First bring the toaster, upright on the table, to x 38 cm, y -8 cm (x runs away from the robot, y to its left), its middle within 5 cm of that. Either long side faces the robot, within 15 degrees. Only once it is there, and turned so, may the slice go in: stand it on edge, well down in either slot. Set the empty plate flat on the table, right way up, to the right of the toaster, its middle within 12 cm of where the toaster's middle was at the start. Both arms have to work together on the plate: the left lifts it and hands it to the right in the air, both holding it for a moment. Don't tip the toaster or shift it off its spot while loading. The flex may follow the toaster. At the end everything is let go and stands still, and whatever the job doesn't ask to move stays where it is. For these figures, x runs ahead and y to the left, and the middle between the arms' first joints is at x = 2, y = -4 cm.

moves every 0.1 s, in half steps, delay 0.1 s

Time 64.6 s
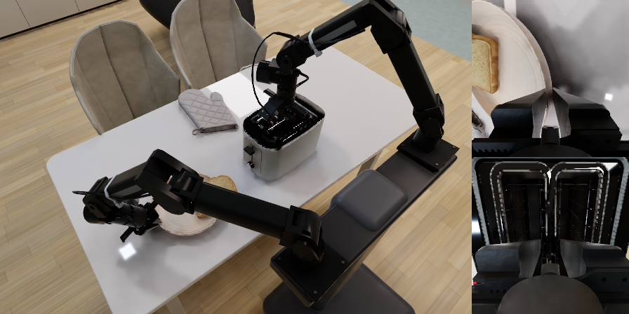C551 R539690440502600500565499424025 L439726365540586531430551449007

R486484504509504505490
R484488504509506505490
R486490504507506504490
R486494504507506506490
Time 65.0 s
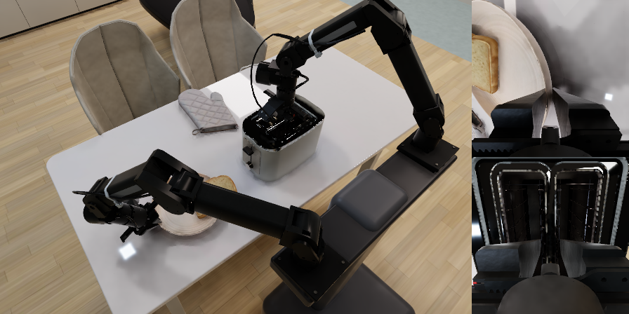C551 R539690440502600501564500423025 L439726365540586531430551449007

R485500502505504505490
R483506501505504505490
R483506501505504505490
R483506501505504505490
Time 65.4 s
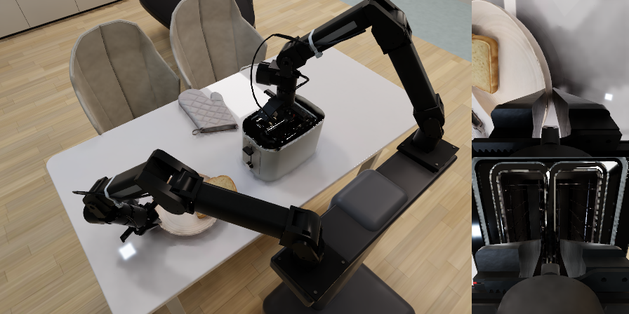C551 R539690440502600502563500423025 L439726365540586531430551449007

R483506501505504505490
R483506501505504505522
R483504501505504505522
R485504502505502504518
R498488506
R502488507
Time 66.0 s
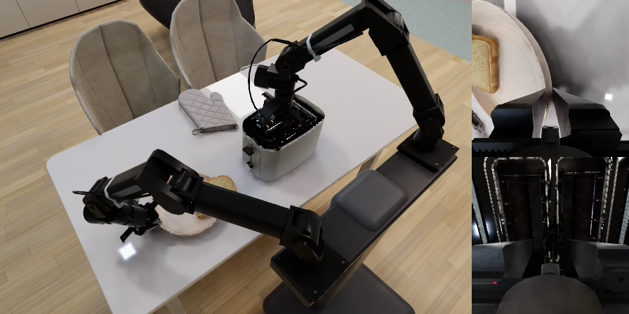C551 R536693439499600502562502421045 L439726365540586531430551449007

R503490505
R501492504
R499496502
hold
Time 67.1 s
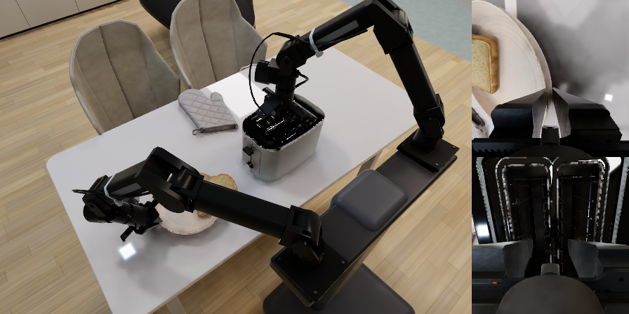C551 R537687440499600504562504422045 L439723365540586531431551449007

R503444488503486513500 L512428518
R497458487506478522500 L514430518
R491472489508474529500 L514432518
R482480491507472533500 L515430519
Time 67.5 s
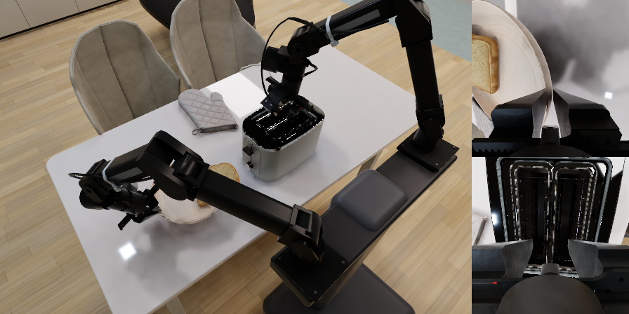C551 R537676438487599508569515429045 L441709368540587531430550449007

R482484491507470533500 L517430521
R482482491509470536500 L519430522
R481480493509472536500 L520432526
R479480492509472536500 L522434527
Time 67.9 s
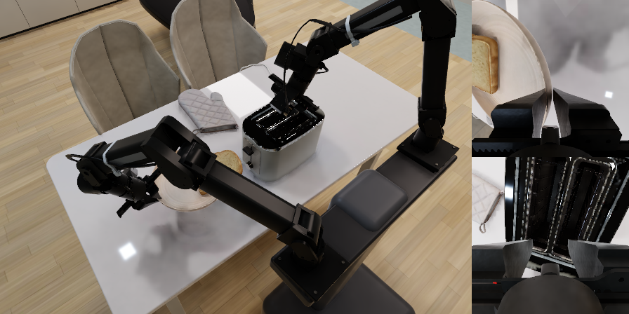C551 R536673436468594509575531442045 L443699371539587530430550449007

R479480492509472536500 L524434532
R479478492509470536500 L526436534
R479476492509470536500 L529438537504496499494
R481476493511470536500 L530440540
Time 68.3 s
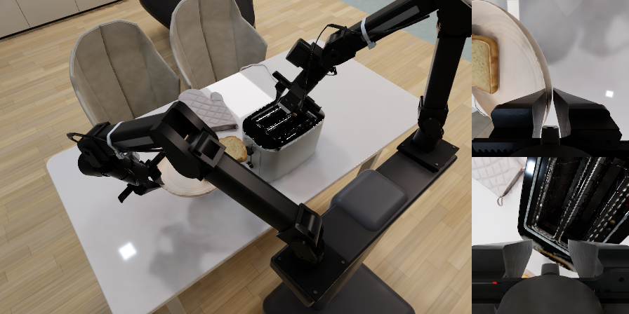C551 R533670435448585506576549457045 L446688376539587530430549449007

R482476491511470536500 L529444544
R482474491511470536500 L531450546
R482474491509470536505 L533458545
R484474489509470536505 L531462544
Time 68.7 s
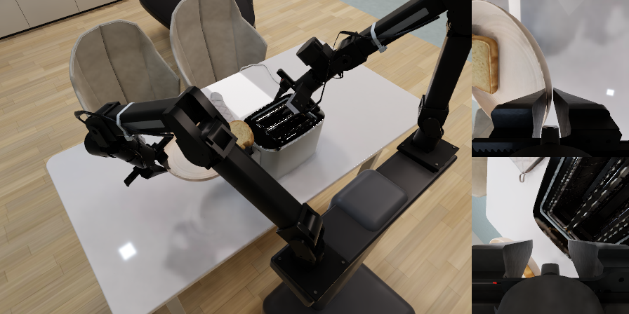C551 R531666433431573500570566474046 L451679382538587531430549448007

R486474490511472536500 L530470542
R486472490511470536500 L528476541
R484472489511470536500 L527482539
R486474490509472534500 L521484535
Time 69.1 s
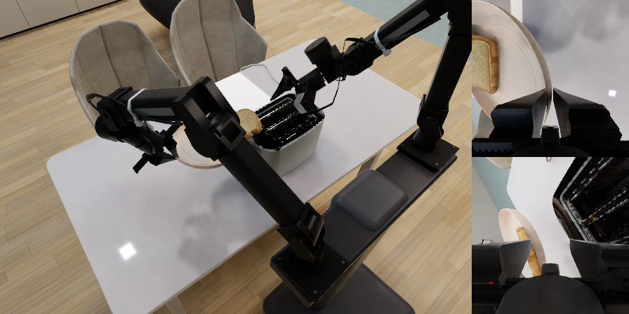C551 R528662432418557491558581489050 L456675389539587530430549448007

R493486490506480522500 L514488525
R494486492507482521500 L511490522
R496488493505484520500 L511490522
R496488493505484520500 L510490524
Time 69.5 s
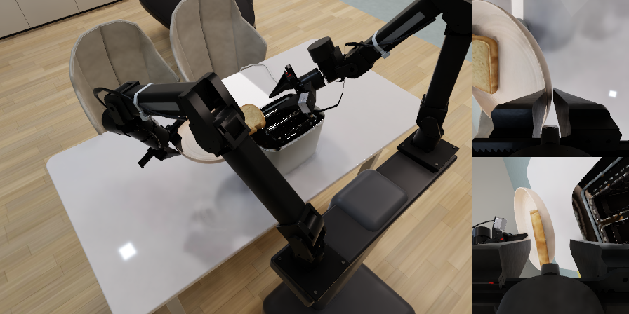C551 R526659431413545482546589500050 L459674392539587530431549447007

R498490493504488516500 L509490521
R498490493504486516500 L509492519
R498490493503484518500 L509492519
R498490491505482520500 L511492522
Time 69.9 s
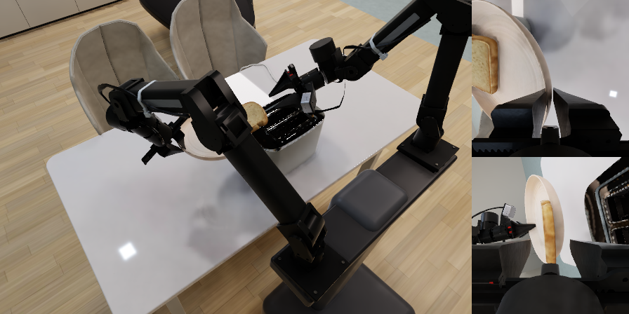C551 R525657430410535475535593506050 L461674395539587530431549447007

R498492493504486516500 L507490519
R501496496502492509500 L506490514
L504492509
L502492509
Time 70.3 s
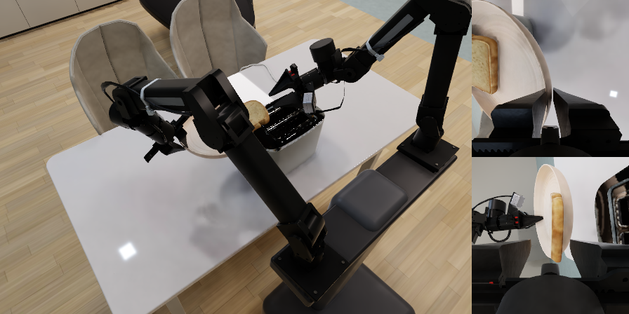C551 R524655429409530470528595510050 L462674396539587530431549447007

L500492508
L500492508
L500492506
L501496504
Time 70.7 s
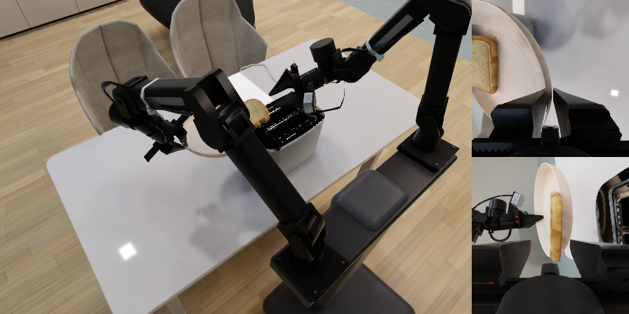C551 R524655429409529470528596510050 L462673397539587531431550448007

hold
hold
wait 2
R491506495
R481512493
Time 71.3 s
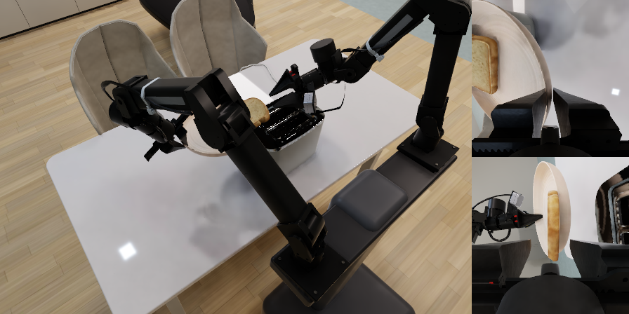C551 R525656429409529470528596510050 L462673397539586532431550448007

R470514489
R464510494
R472504496
R476504497
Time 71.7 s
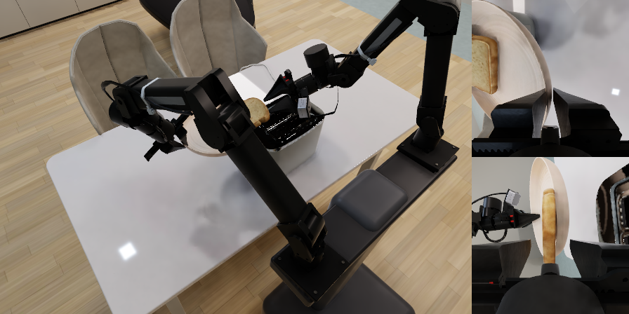C551 R520659427410530469528596509050 L462673397539586532431550448007

R478502498
R478504496
R484502500
R484502500
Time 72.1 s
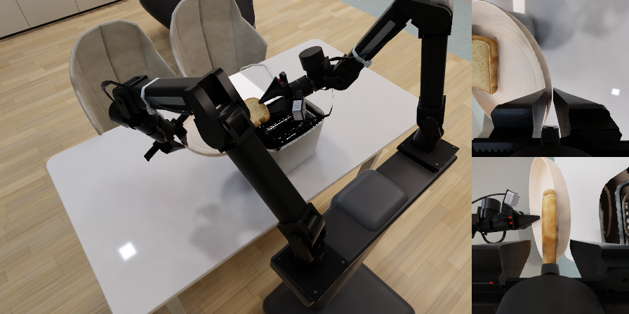C551 R517660425410529469528596510050 L462673397539586532431550448007

R482500499
R480502497499502502500
R484502498
R489500501500502500460
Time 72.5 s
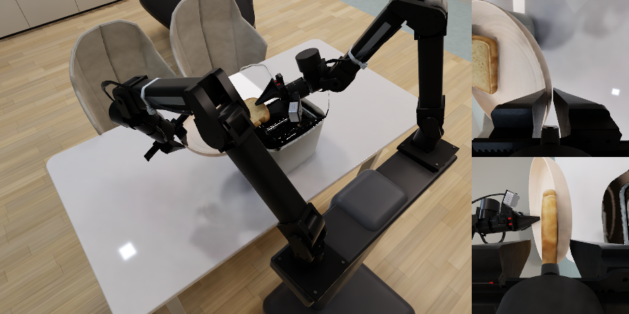C551 R514661425410529469528596509050 L462673397539586532431550448007

R493496502500502500460
R495498503500502500463
R496500501500502500483
R496500501500502500486
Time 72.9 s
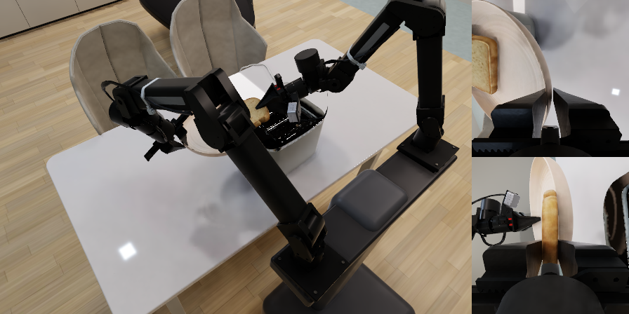C551 R514661425409529469527596509015 L462673397539586532431550448007

R498500501500502500486
R498500501500502500486
hold
hold
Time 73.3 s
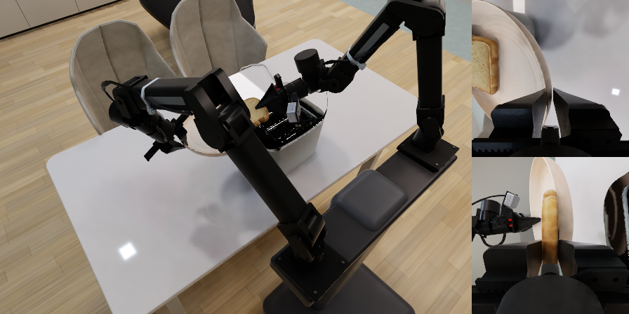C551 R513661425409529469527596509015 L462673397539586532431550448007

hold
hold
R505484504 L491500489
R512468508 L482500476
R519446514 L471500463
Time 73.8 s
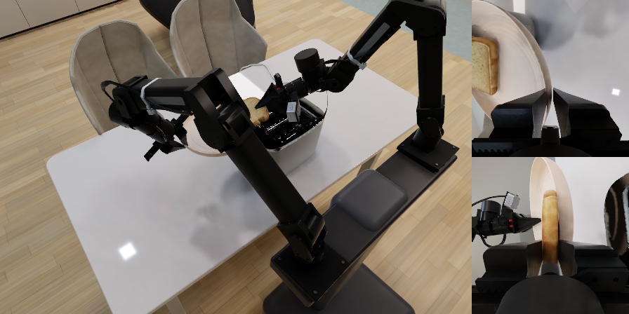C551 R514658425409529470527596509015 L461672396539586532431551449007

R525436515 L465504455
R532436513498504491490 L467506455
R536438514496510484490 L471506456
R534462514493518473490 L472506459
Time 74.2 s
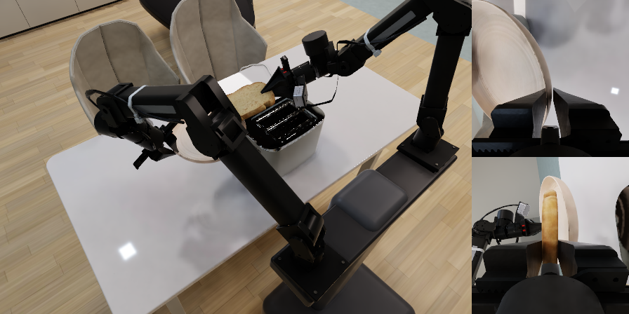C551 R518647428409531473530595507015 L455672390539586534431551448007

R532484513488524468490 L474506459
R527504508487526463490 L485508471
R524508505487526463490 L495508482
R524510505489526466490 L498508491
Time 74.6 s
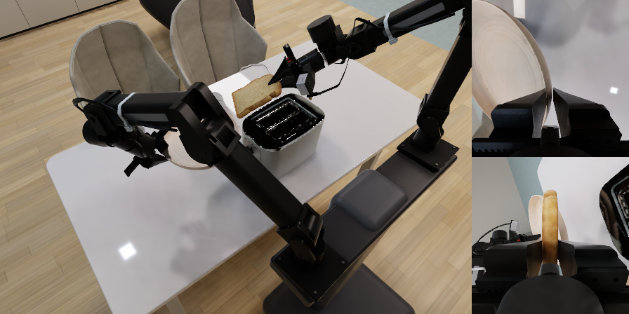C551 R523644431413548484549587497015 L451672385539586534431552449007

R524510505489528466490 L500508494
R524508505489528466490 L500508494
R524506505488526468490 L500504494
R524508503490526468490
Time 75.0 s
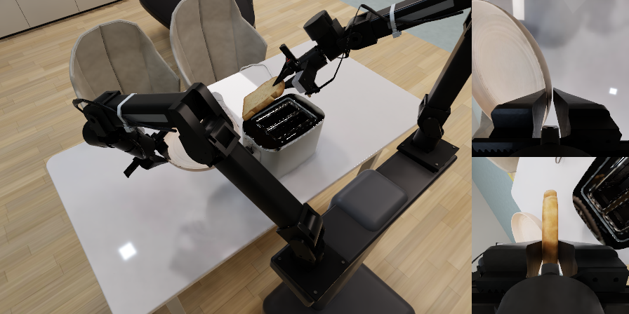C551 R527646432424565495565574482015 L451672384539586533431551449007

R524508503488528468490
R524510503489528466490
R524510503489528466490
R525510501489526466490
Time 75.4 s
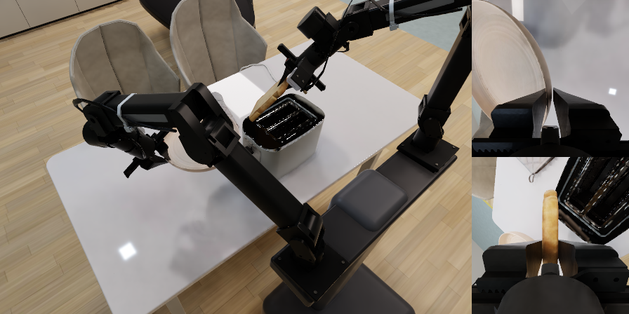C551 R531648433439579504574558465016 L451672384539586532431551448007

R527510501489528466490
R527510501489528466490
R527508501489528466490
R527508501489526466490
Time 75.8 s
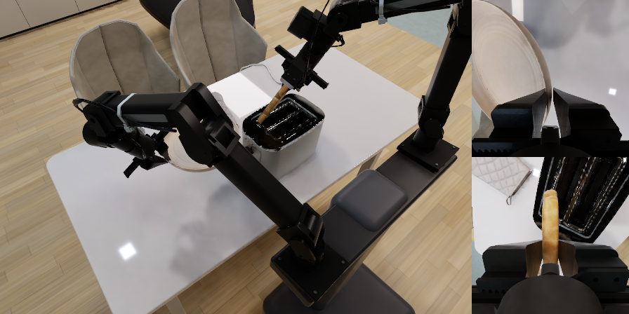C551 R535649434459591508577539449016 L451672384539586532431551448007

R529508500489526466490
R527508499488524468490
R525508499490524470490
R521504498492518477490
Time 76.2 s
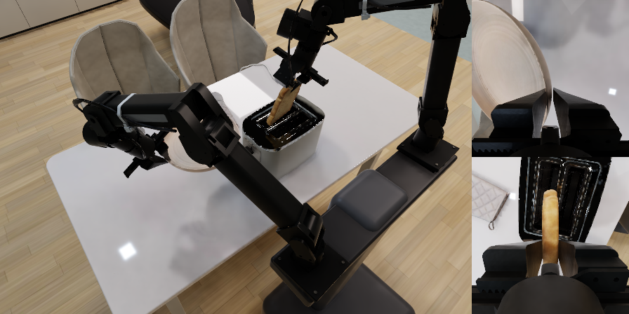C551 R539651435482598508572518433016 L451672384539586532431551448007

R521504498492518477490
R519504497490518476490
R519504497492516477490
R517502499494510486490
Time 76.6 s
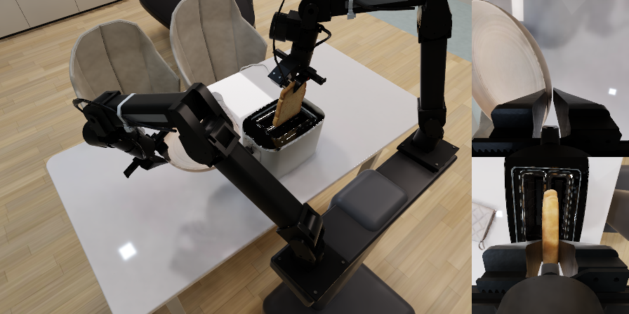C551 R541652435494600506567508426016 L451672384539586532431551448007

R511498499498504493490
R504498499
R503498497
R503498497
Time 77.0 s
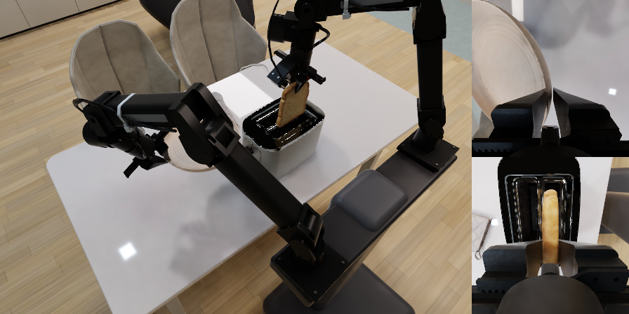C551 R543652436499600505564505423016 L451672384539586532431551448007

R503498497
R503498497
hold
hold
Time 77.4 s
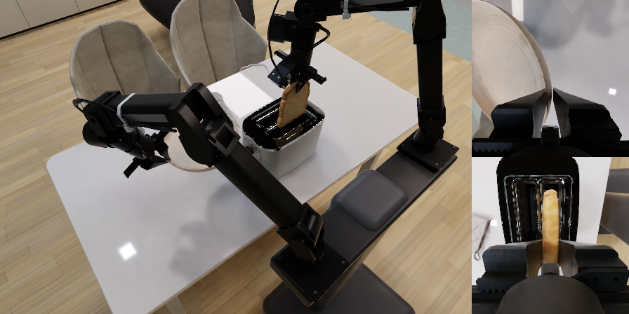C551 R543652435500600505564504423016 L451672384539586532431551448007

hold
R499502498
R499506498498504499490
R497510497500506500490
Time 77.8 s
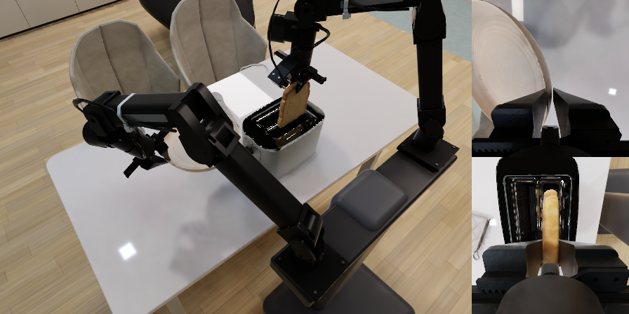C551 R543652435500600504564504423016 L451672384539586532431551448007

R495514496501508498490
R497522497501506498490
R498528499
R499536502
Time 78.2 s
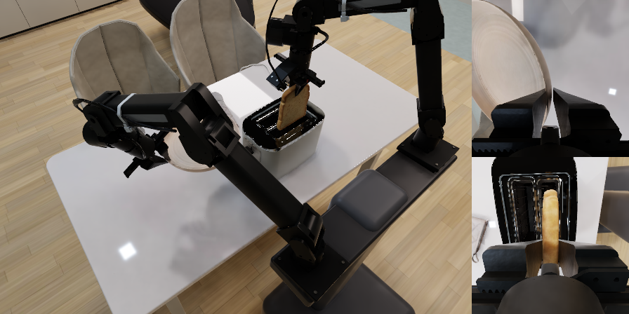C551 R543654434501600504562503422016 L451672384539586532431551448007

R499544504
R497558503
R496566505
R496566505
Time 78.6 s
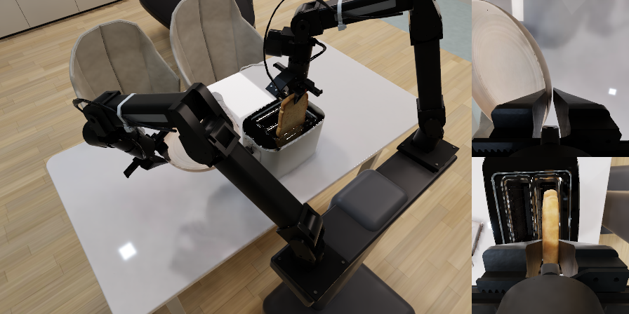C551 R543663434501600504562502422016 L451672384539586532431551448007

R496560505
R496554505
R496548505
R498532506
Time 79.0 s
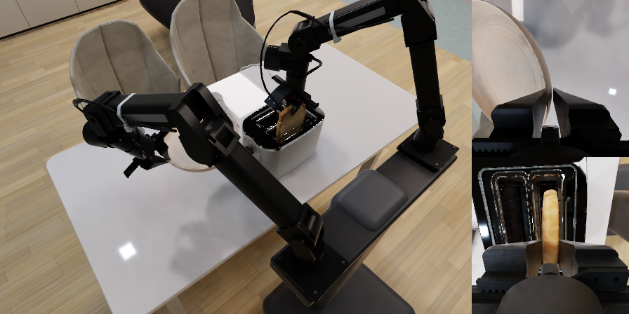C551 R543673434501600504562503421016 L451672384539586532431551448007

R499526504
R501524504
R501526502
R501520502
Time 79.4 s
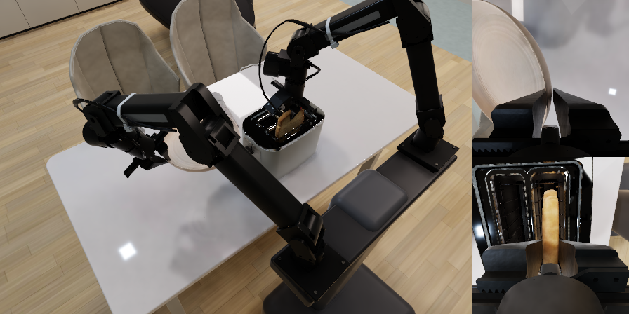C551 R542678434500600504562503421016 L451672384539586532431551448007

R501520502
R503520503
R503522503
R503520505
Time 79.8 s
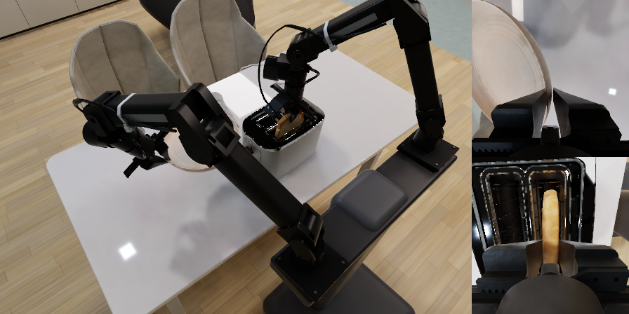C551 R542681434500600504562503421016 L451672384539586532431551448007

R501514504500500500527
R501508502500500500527
R503506503500502500522
R504506501501502498505
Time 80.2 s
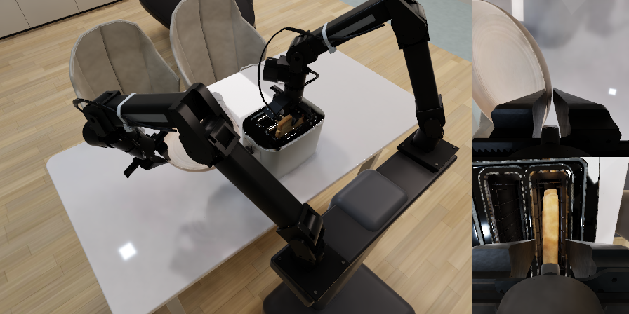C551 R542682434500600504562503421041 L451672384539586532431551448007

R504504501
R502504501
R501504502
hold
